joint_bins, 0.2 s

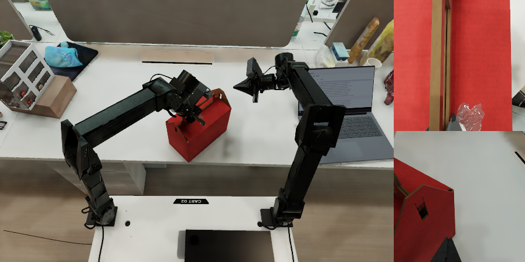R joints -1 112 96 -51 -65 -68, 434 -158 202, 17 90 -40, 98 -18 1, 0. L joints -44 100 93 -53 0 2, 315 2 185, 34 -35 -87, -72 -69 0, 9. Camera -177 4 869, 53 -1 -85, 0 -100 2

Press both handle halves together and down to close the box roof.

128 128 128 128 128 128 0 128 128 125 131 128 128 22
